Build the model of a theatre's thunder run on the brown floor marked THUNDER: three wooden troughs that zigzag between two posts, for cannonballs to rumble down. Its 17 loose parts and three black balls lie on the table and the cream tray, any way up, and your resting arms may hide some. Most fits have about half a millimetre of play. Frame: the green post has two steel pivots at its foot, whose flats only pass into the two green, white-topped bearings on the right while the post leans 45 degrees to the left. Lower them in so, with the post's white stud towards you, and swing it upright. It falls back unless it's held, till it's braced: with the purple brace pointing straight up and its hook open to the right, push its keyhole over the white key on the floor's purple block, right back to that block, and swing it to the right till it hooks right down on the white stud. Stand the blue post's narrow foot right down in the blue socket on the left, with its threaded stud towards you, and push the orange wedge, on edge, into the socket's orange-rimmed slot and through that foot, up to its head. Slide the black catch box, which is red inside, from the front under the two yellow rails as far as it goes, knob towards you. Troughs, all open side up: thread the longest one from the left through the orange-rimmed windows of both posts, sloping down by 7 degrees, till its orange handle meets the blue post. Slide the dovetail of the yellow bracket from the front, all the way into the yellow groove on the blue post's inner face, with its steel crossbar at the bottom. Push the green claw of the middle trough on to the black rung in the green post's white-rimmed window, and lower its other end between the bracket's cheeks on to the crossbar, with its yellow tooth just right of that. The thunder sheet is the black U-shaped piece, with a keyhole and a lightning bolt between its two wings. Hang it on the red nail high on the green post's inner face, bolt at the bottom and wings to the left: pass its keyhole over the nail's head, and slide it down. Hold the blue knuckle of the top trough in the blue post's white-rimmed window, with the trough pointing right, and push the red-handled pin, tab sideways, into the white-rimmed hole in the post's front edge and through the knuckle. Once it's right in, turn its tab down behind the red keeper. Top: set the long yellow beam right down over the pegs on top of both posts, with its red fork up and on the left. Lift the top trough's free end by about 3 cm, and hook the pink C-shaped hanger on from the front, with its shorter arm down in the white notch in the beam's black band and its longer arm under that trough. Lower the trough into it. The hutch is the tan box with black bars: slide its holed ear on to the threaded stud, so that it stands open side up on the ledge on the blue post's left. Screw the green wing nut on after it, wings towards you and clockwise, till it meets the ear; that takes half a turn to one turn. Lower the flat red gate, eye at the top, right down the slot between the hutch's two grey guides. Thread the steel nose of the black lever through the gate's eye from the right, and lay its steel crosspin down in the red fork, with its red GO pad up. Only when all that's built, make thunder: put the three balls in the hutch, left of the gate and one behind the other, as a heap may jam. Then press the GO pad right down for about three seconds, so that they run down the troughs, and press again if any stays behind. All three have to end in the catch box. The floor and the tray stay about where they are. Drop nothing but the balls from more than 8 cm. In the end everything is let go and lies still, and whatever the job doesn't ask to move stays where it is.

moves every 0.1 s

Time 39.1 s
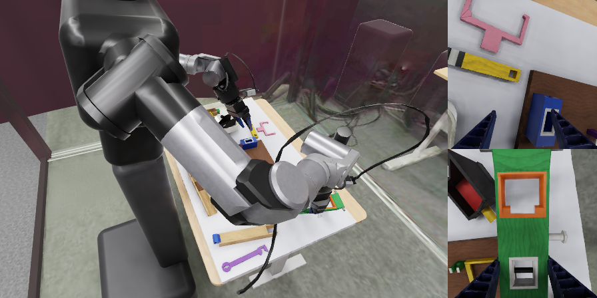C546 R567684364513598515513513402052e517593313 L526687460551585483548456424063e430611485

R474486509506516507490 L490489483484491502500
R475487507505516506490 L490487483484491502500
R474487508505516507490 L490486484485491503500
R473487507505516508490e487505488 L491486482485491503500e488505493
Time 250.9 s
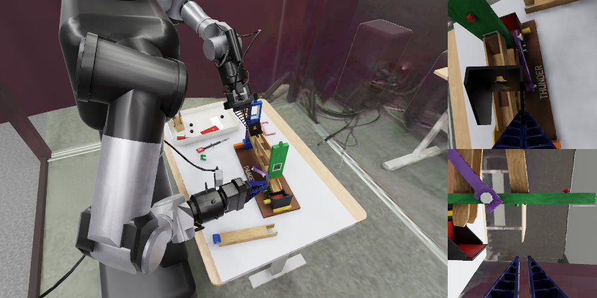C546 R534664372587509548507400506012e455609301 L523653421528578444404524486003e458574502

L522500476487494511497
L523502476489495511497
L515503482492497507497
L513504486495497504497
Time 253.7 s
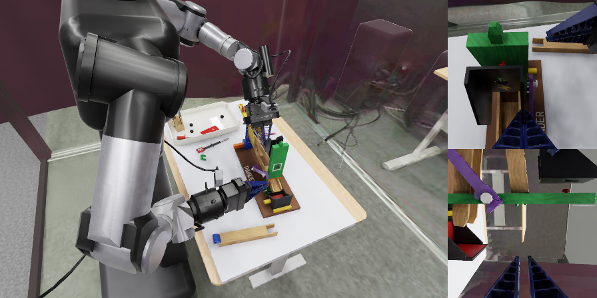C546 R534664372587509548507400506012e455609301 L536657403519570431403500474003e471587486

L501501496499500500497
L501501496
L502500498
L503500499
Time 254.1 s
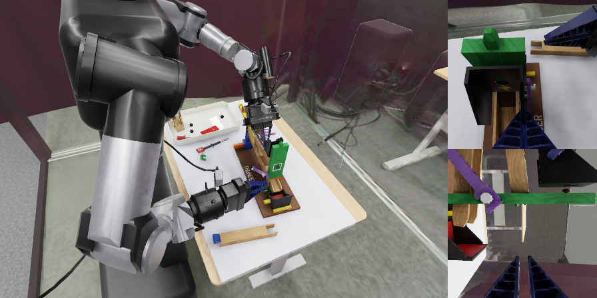C546 R534664372587509548507400506012e455609301 L535657401518569430403500474003e471587485

L503500500
L503500501
L502500501
L502499501
L501500501
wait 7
L502499500
L502499500
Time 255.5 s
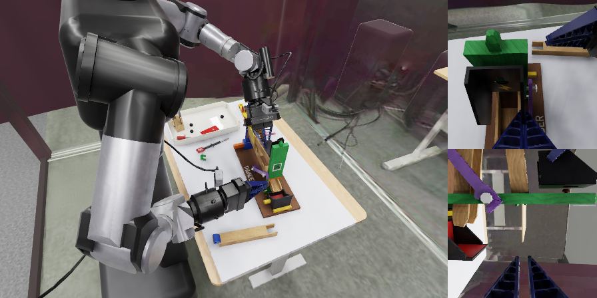C546 R534664372587509548507400506012e455609301 L536657401519569430403500474003e472587485

L502500498
L501500496
L501500495
L501500496
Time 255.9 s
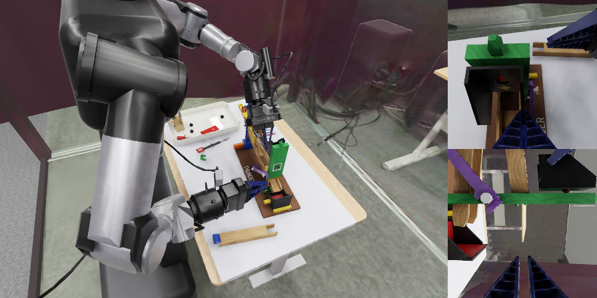C546 R534664372587509548507400506012e455609301 L537657400519569430403500474003e472587484

L501500496
L501500496
L501500496
L501500497
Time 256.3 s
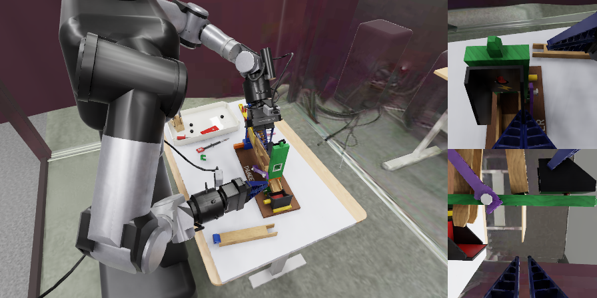C546 R534664372587509548507400506012e455609301 L537657399519569430403500474003e473587483

Le499505497
Le498505498
hold
hold
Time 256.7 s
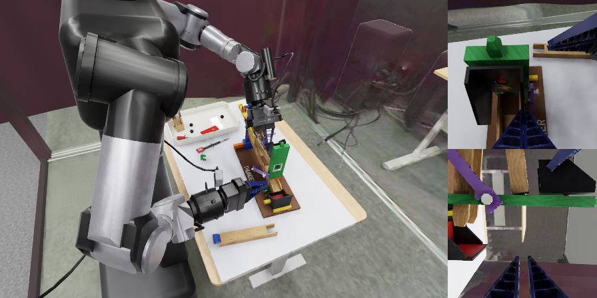C546 R534664372587509548507400506012e455609301 L537657399519569431403501475003e473588483

hold
L500500498
L500500497
L500500498
hold
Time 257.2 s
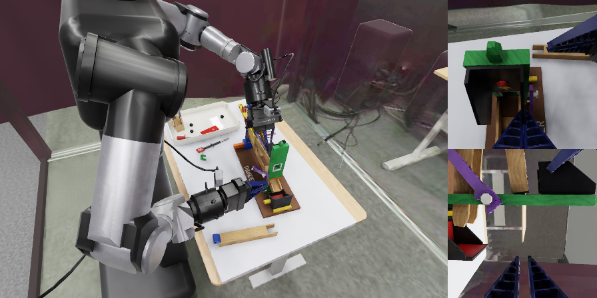C546 R534664372587509548507400506012e455609301 L537657398519569430403500474003e473589482

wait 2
L500501500
L500502500
L500504500
L500505500
L499505500
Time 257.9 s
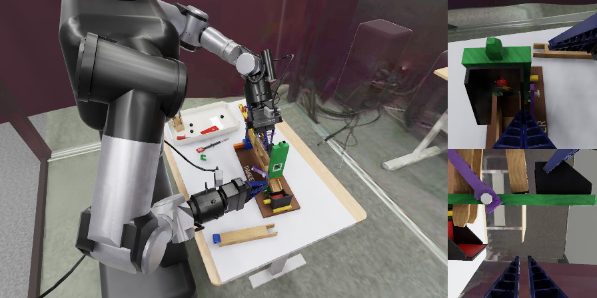C546 R534664372587509548507400506012e455609301 L537658398519569430403501474003e473589482

L499505500
L499506500501501501497
L498506500
L499504500
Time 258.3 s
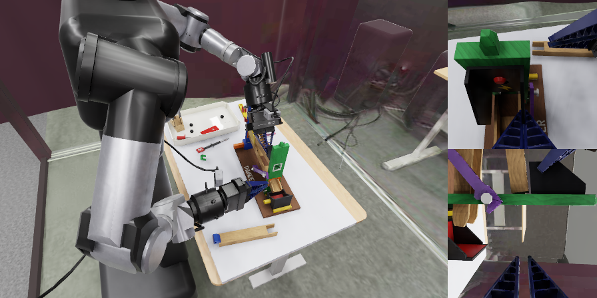C546 R534664372587509548507400506012e455609301 L537660398518570431403500475003e473590481

L499503500
L499502500
L499502500
L499502500
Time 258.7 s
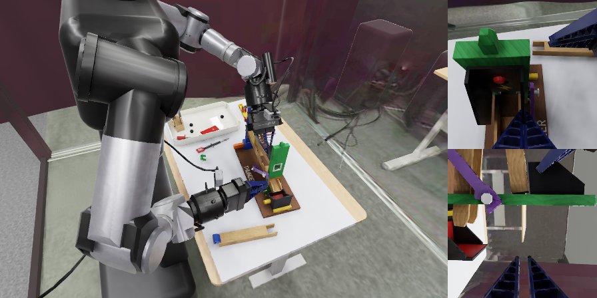C546 R534664372587509548507400506012e455609301 L537660398518570431403500475003e473590481

L499502500
L499502500
L498502500
L498502501
L498502501
L498502501
L498502501
L498502501
L499502501
L499502501
L499502501500500500514
L499502501500500500508
L500501501500500500505
hold
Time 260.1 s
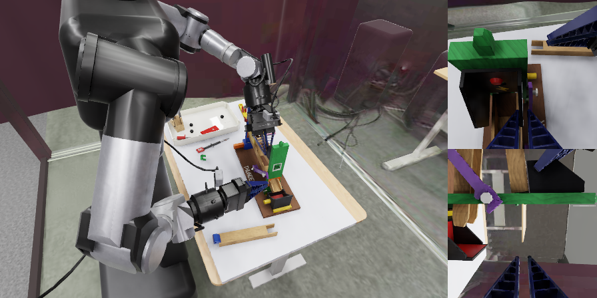C546 R534664372587509548507400506012e455609301 L537661398518570431403500476011e473590481

hold
hold
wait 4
R500503498501501502537 L500497502
R499505496503501504537 L499494505
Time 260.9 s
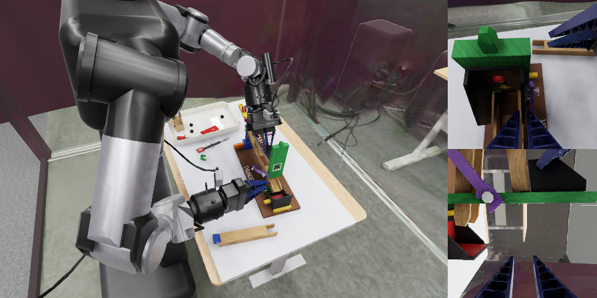C546 R534665371587510548509401505033e455609300 L537661399518570431403500475011e472590482

R497510490506502509525 L496488510
R496514486507503512507 L494484514
R495515484508504514500 L489483520501497501500
R495514484509505515500 L483484523502494503500
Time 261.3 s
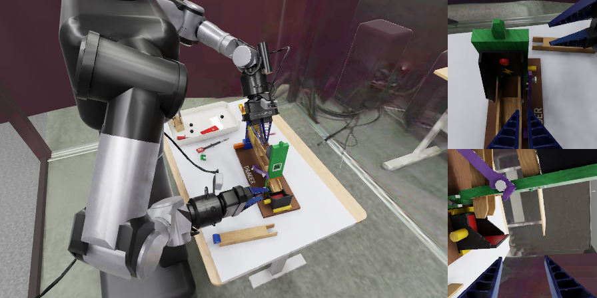C546 R532671365587521546527404493048e454606297 L534655406520571432404499471011e469586489

R497509490506504509500 L486490514501497501500
R498506492505503507500 L483493514501496502500
R498508490506504509500 L477494521502491503500
R497508488506504510500 L475494525503491503500
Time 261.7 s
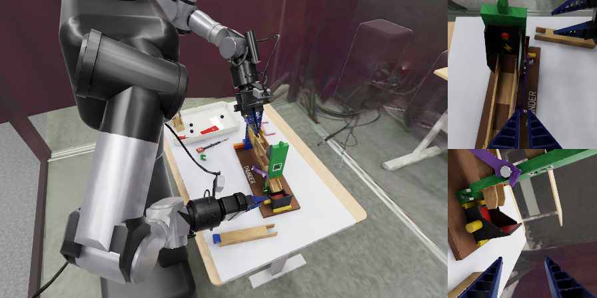C546 R531675361586528543538409483048e454604295 L528651415524573437408497461011e461580498

R497508489507505510500 L474494522503491504500
R498508489507505511500 L476493525503489504500
R498507490507505510500 L477494523502490504500
R498505489507506510500 L478495524502488504500e472490515
